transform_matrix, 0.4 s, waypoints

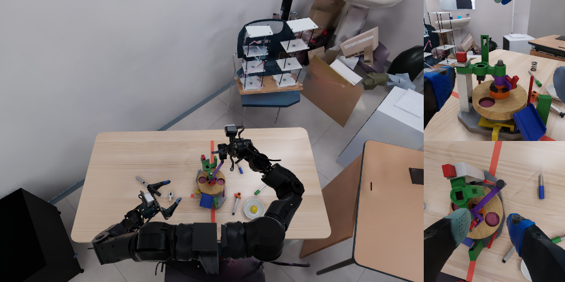R 382 -71 286, 41 23 -88, 20 -97 -16, 35. L 243 152 222, 54 -82 19, -84 -54 1, 83. Camera -131 -18 1224, 52 1 -86, -2 -100 -2
right matrix: 0.891 0.197 0.408 0.382 0.111 -0.968 0.225 -0.071 0.439 -0.155 -0.885 0.286; gripper: 0.035
left matrix: -0.098 -0.839 0.535 0.243 0.161 -0.544 -0.823 0.152 0.982 0.005 0.189 0.222; gripper: 0.083

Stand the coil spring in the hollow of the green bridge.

right matrix: 0.887 0.071 0.456 0.369 -0.022 -0.980 0.195 -0.126 0.461 -0.183 -0.868 0.284; gripper: 0.045
left matrix: -0.098 -0.839 0.535 0.243 0.160 -0.544 -0.824 0.152 0.982 0.005 0.188 0.222
